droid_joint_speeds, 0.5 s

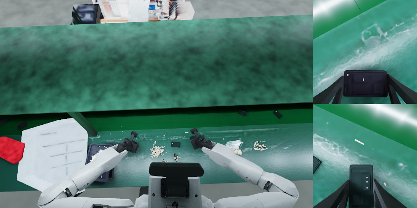R joints -21 -62 58 118 -77 -41 -32, 458 -195 50, 45 22 -87, 46 -89 1, 38. L joints 5 67 -42 -119 71 40 -22, 430 250 41, 43 -24 -87, -46 -89 2, 68. Camera 54 49 1387, 47 3 -88, 1 -100 -2

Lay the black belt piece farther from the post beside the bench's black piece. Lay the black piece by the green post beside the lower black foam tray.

[-0.04, 0.04, 0.19, -0.05, 0.11, 0.11, 0.02, 0.69, -0.02, -0.05, -0.06, 0.05, 0.00, -0.07, -0.07, 0.37]
